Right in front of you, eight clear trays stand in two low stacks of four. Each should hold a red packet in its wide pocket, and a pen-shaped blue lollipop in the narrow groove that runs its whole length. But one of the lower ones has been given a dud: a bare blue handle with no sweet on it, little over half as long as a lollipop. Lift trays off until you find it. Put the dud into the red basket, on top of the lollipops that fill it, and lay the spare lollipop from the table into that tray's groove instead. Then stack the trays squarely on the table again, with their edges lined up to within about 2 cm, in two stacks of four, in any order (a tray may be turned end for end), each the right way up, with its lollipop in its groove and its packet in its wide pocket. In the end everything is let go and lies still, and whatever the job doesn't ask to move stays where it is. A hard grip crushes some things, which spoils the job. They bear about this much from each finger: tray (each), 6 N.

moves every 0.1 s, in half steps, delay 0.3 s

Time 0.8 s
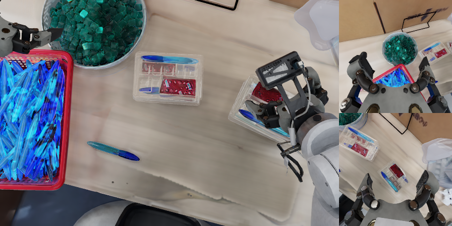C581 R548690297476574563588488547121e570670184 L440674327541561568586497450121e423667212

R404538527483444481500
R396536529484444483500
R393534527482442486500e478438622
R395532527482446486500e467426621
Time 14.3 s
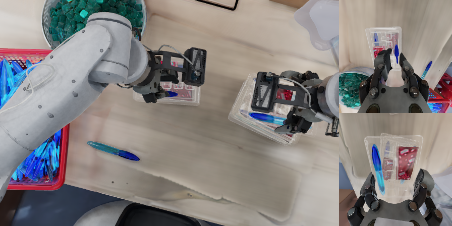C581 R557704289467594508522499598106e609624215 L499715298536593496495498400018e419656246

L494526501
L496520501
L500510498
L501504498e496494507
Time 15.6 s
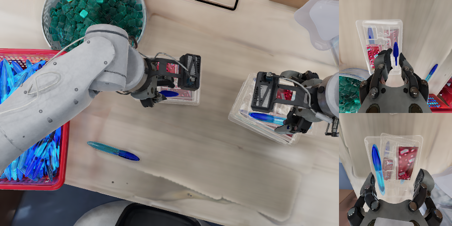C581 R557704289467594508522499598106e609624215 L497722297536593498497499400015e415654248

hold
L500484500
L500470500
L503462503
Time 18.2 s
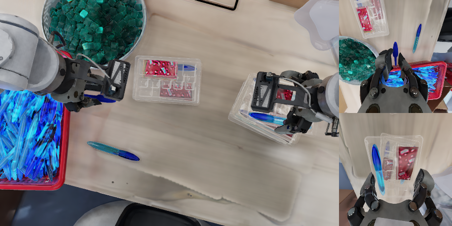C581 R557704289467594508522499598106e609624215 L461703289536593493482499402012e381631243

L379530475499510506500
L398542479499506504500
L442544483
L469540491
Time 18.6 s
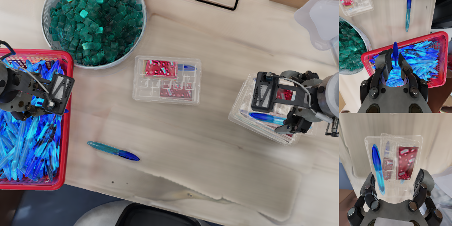C581 R557704289467594508522499598106e609624215 L437704285536593491473501404012e369614236

L495522495
L497510497
hold
hold
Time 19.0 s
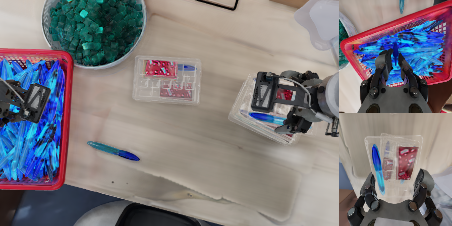C581 R557704289467594508522499598106e609624215 L427711283535593490471500404012e368611234

hold
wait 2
L498502499498502500521
L498502499498502500521
L502498500500500500514
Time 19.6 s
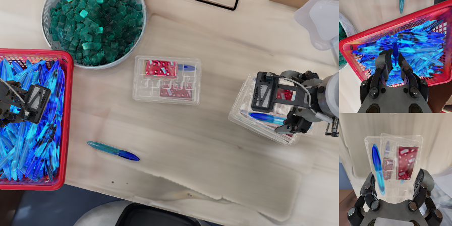C581 R557704289467594508522499598106e609624215 L427712282535593489471500404012e368611234

L502498501
hold
hold
hold
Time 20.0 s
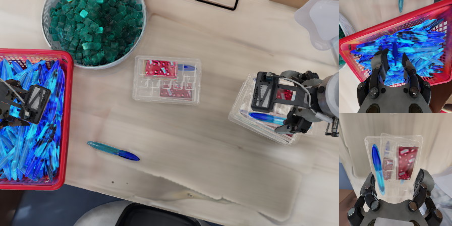C581 R557704289467594508522499598106e609624215 L426712282535593489471499404031e368612234

L508482498
L514466497
L555464481
L591472466
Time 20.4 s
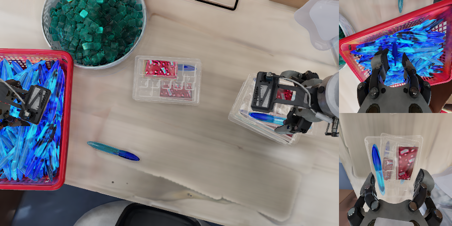C581 R557704289467594508522499598106e609624215 L427712282535593489471499404031e368612234

L622484450500506498500
L626494450500506498500
L627510447
L623522448500504498500
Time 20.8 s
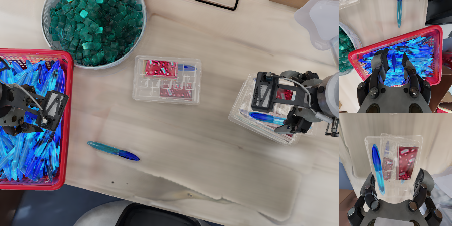C581 R557704289467594508522499598106e609624215 L438706277533594489471499404031e369612234

L598550456e548570528
L577572467e548564519
L533570482
L512552491
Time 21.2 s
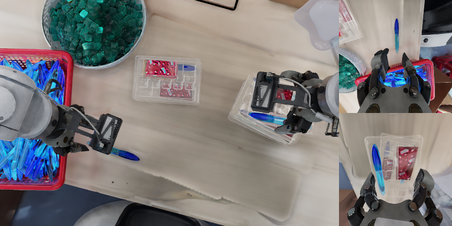C581 R557704289467594508522499598106e609624215 L462710268533594489469499405032e375625238

L498530499
L501512496
L501502498
L501500498
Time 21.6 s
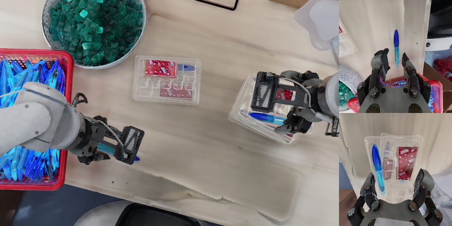C581 R557704289467594508522499598106e609624215 L468722265534593488469499405032e381633241

hold
L497514497
L495526495502502500500
L493532496
L495530495
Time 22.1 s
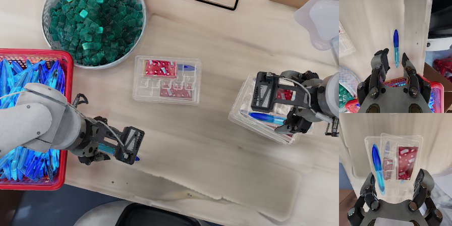C581 R557704289467594508522499598106e609624215 L468723265534593488469499405032e381634240

L498524499
L500518498e504498509
L502510500e503496512
hold
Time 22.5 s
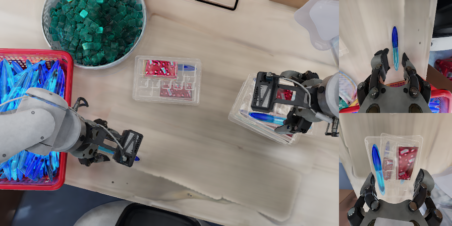C581 R557704289467594508522499598106e609624215 L467728265534593489468500405032e382635240

hold
hold
hold
L499500502500500500495
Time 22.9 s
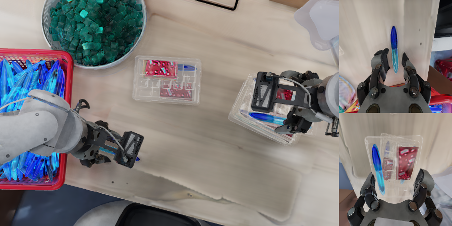C581 R557704289467594508522499598106e609624215 L467730264534593488468500405032e383635241

L498500500500500500495
L498500500500500500494
L500500498500500500494
L500500498500500500494
L500500500500500500494
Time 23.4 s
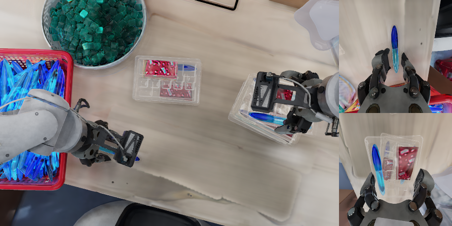C581 R557704289467594508522499598106e609624215 L467730265534593488468500405027e382635241

L500500500500500500494
L500500500500500500494
L500500500500500500494
L500500500500500500494
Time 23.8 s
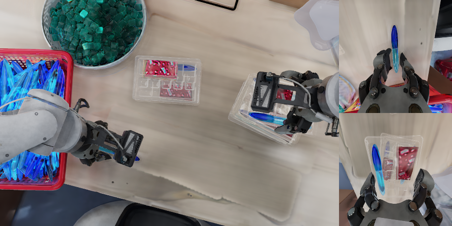C581 R557704289467594508522499598106e609624215 L467730265534593489468500405019e382635241

hold
hold
L505482505500500500495
L511464510500500500507
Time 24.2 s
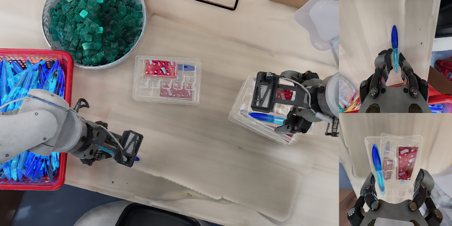C581 R557704289467594508522499598106e609624215 L467730265534593489468500405014e382635241

L523432527500496500500
L530410538502494500500
L555420565503488497500
L571440584501480498500
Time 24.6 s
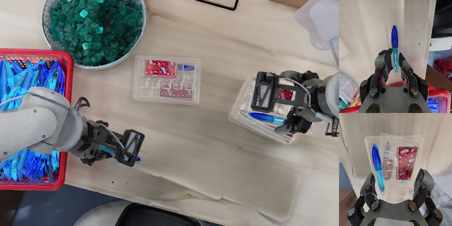C581 R557704289467594508522499598106e609624215 L468725265533594487469498405014e383634242

L588468594500476498500
L592486600500476498500
L586500593500480498500
L581504588500482500500
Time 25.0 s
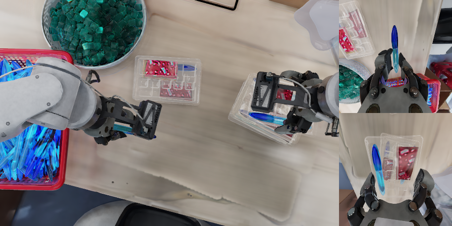C581 R557704289467594508522499598106e609624215 L479713277534593491479498402014e389635249

L553516557500488500500
L527524528
L504520509
L502508501
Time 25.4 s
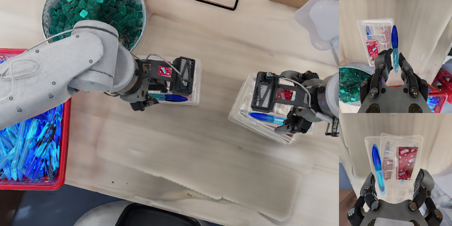C581 R557704289467594508522499598106e609624215 L495713294536593495492497400014e404641257

hold
hold
hold
L502514500
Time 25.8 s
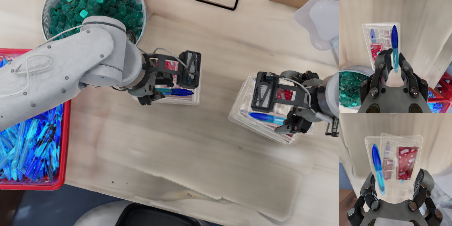C581 R557704289467594508522499598106e609624215 L497716297536593495494497400014e408642258

L502530500502502500500
L501534496
L499528494
L500514498
L500504498
hold
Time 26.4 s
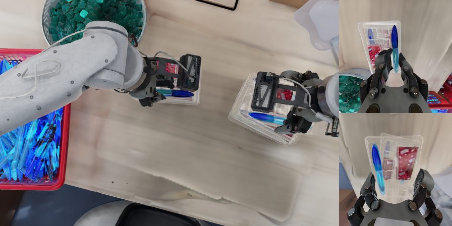C581 R557704289467594508522499598106e609624215 L497721297536593496493499400014e409643258

hold
L500500500500500500514
L500500500500500500511
L500500500500500500507
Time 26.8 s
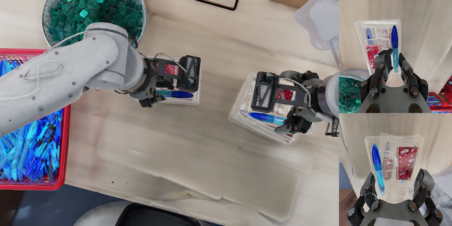C581 R557704289467594508522499598106e609624215 L497722296536593496493498400014e410644257

hold
hold
hold
L500482500
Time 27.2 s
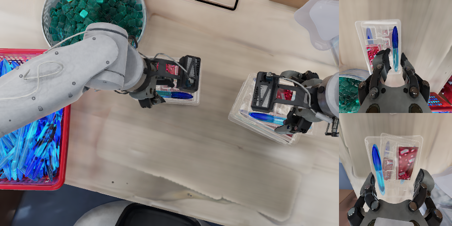C581 R557704289467594508522499598106e609624215 L497722296536593496493498400024e410643257

L500464500
L501452506
L500452508
L499472506
L499488506
L497498505
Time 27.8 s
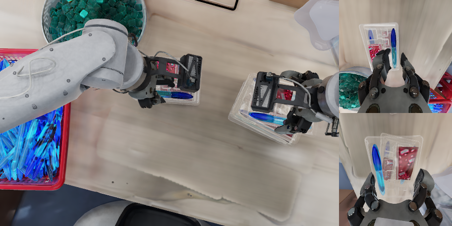C581 R557704289467594508522499598106e609624215 L497716295535593495493498400024e408642258

L499498504
L499498504
L499498504
L499498504
L499498504
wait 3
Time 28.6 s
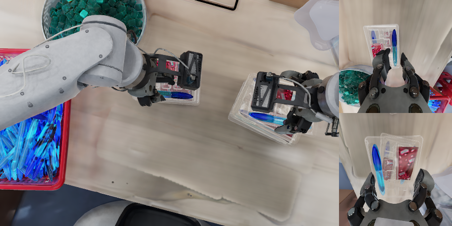C581 R557704289467594508522499598106e609624215 L497713296536593496493498400024e408641258

hold
R483500506500498500500 L484488504
R463500511500496500500 L470476505
R427498521500490500500 L443458511
R405498531500488500500 L425444512
R387498535502486501500 L398450520501500498500
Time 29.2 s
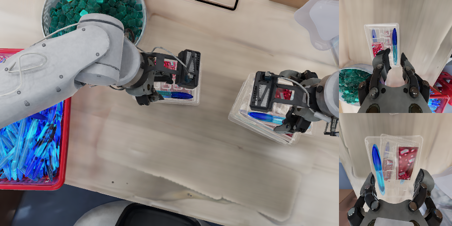C581 R555704289467594508522499598106e608624216 L495712297536593496493498400024e405640258

R385500536502486500500 L388460521
R383500534500486500500 L375474519501500498500
R381498536500486500500 L377476519
R389506535500488500500 L373480518500502498500
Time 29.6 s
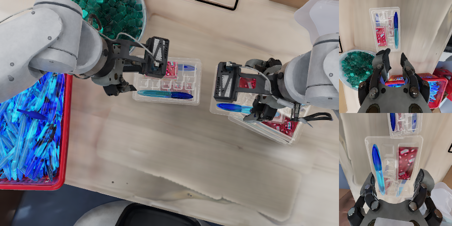C581 R538704295467594506514498599106e599626226 L479702300537593496493498400024e393633255

R392516530500488500500 L373480520
R409534524500492500500 L379482520500498500500
R420548519 L389484518502498500500
R434560516 L413488513
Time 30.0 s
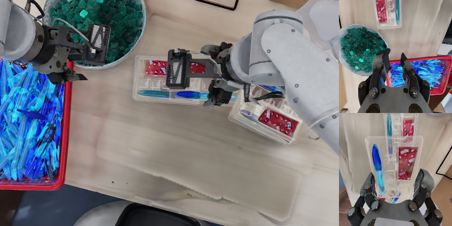C581 R516705302467594504506498600106e583628237 L455697303540592495490499400024e380622249

R437562513e412510517 L432492508499500502500
R456554504e431504510 L470496503
R478542503 L484500502
R492532502
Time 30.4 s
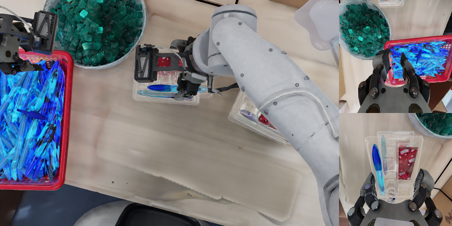C581 R502715307466594503504498600106e567631243 L436693307542591496491500400024e373608246

R495526497 L501504496
R497516497 L501502496
R497506497 L501502496
R498502499
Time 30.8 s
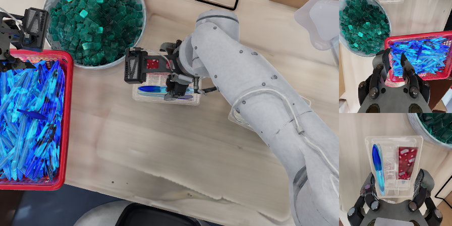C581 R498722308466594503504498600106e557632244 L433693307541591496492500400024e373603247

hold
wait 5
R500500500500500500515
R500500500500500500515
R500500500500500500511
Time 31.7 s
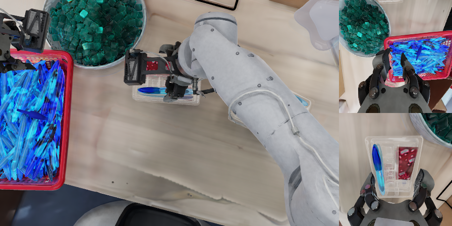C581 R498724308467594503504498600106e556633244 L433693307541591496491499400024e373604247

R500500500
hold
R500500500
hold
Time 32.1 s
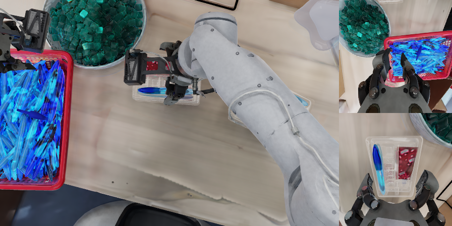C581 R498724308467594503504498600120e556633244 L433693307541591496491499400024e373604247

R500480500
R500458500
R518430498502502501500
R540416495502506501500
R580420483502514500500
R607430475502520500500
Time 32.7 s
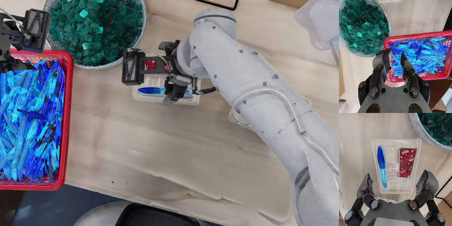C581 R498719306467594502503499600120e560631243 L433693307541591496491499400024e373604247

R630462467500524500500
R638486465500526500500
R641500460500528500500
R640500458500528500500
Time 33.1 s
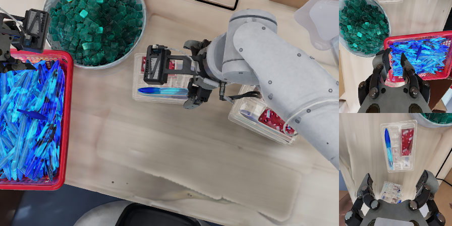C581 R512705302467594506513498599120e581627239 L433693307541591496491499400024e373604247

R632500460500528500500
R625500462500526500500
R592502470500520500500e546502434
R567502480500514500500e530506452
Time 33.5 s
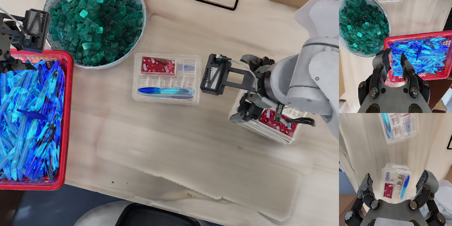C581 R539704295469594512531498595120e601625225 L433693307541591496491499400024e373604247

R528500489499506502500
R513498495
R502498500
hold
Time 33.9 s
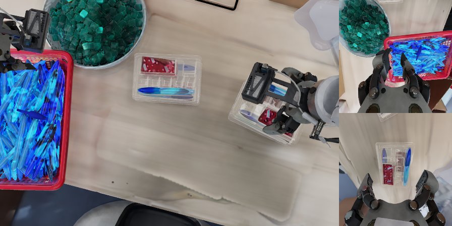C581 R555704290470594516542498591120e610624213 L433693307541591496491499400024e373604247

hold
R500516502
R500532502502502500500
R498540500
R498538499
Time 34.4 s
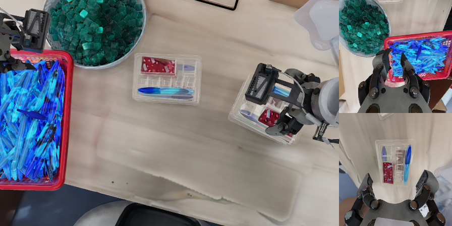C581 R555705290470594516542499591120e610625213 L433693307541591496491499400024e373604247

R498534499
R498532499
R498520499
R498508499
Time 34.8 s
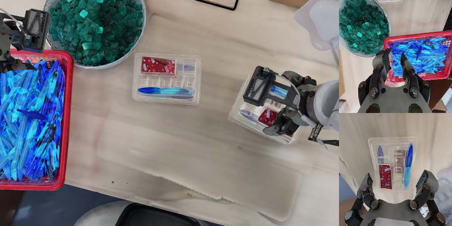C581 R556711290470594517543498590120e609627213 L433693307541591496491499400024e373604247

hold
hold
R500500500500500500495
R500502500500500500495
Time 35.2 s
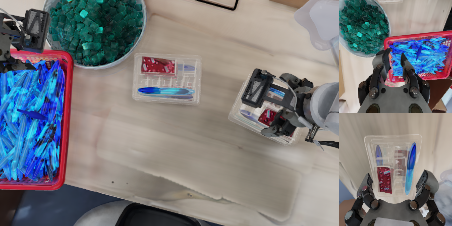C581 R555715290470594516543498590120e608628213 L433693307541591496491499400024e373604247

R500500500500500500495
R500500500500500500495
R500500500500500500495
R500500500500500500495
R500500500500500500495
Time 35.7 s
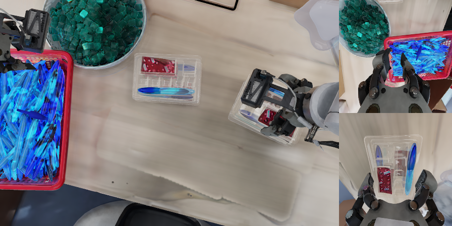C581 R555715290470594516543498590115e608628213 L433693307541591496491499400024e373604247

R500500500500500500495
R500500500500500500495
R500500500500500500495
R500500500500500500495
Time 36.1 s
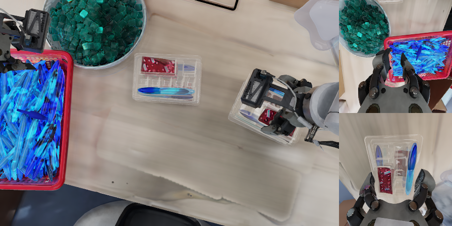C581 R555715290470594516543498590108e608628213 L433693307541591496491499400024e373604247

R500500500500500500495
R498480500500500500495
R494462501500500500508
R455464519502490500500
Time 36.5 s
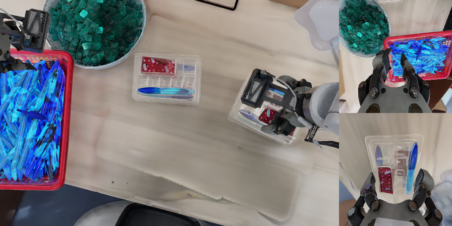C581 R555715290470594516543498590105e608628214 L433693307541591496491499400024e373604247

R419478532502482500500
R388490537500476502500
R386496538500476500500
R384496538500476500500
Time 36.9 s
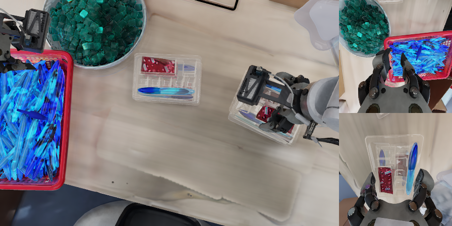C581 R550710291470594515540498592105e606627216 L433693307541591496491499400024e373604247

R382496538500476502500e412520562
R384498538500476500500e405518560
R379500537500478502500
R385514536500480502500
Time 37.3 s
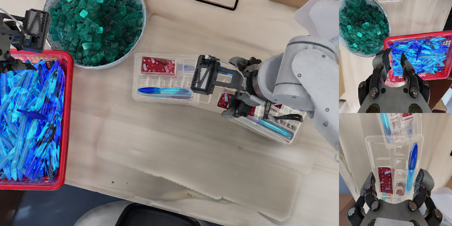C581 R529709298468594509524499597105e593630230 L433693307541591496491499400024e373604247

R393530534500482500500
R421538523500488500500
R443538511
R479534505
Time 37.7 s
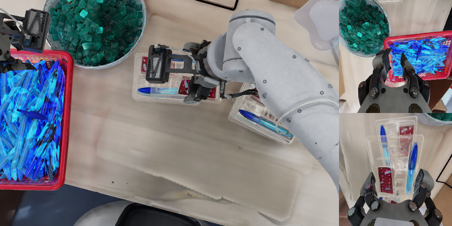C581 R507712305466594505509498600105e574632240 L433693307541591496491499400024e373604247

R492526500
R500514498
R500506498e497492505
Re499490504
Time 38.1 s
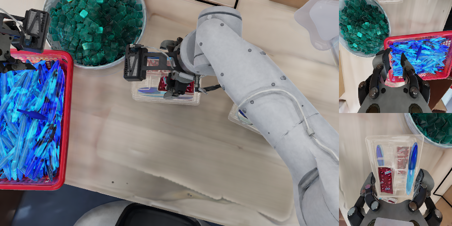C581 R498718308466594503505498600105e560633243 L433693307541591496491499400024e373604247

hold
R503500503
hold
hold
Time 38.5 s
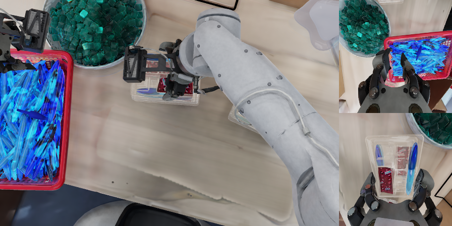C581 R498719308465594503505499600105e559633243 L433693307541591496491499400024e373604247

hold
hold
R502500500500500500514
R500500500500500500514
R500500500500500500510
